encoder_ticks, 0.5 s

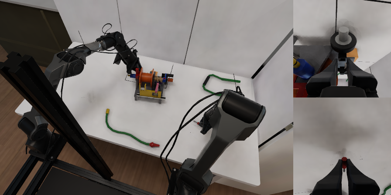R joints -18 105 -48 23 41 70, 281 -337 39, 5 26 -97, -96 27 3, 10. L joints -19 140 -123 -28 65 -106, 484 39 87, 7 -50 -86, 99 13 1, 18. Camera -159 -195 799, 55 16 -82, 29 -96 0
1846,3243,1497,2315,2510,2844,10,1834,3646,646,1727,2782,840,18

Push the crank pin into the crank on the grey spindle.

1847,3226,1495,2306,2519,2856,0,1831,3652,643,1731,2780,838,0
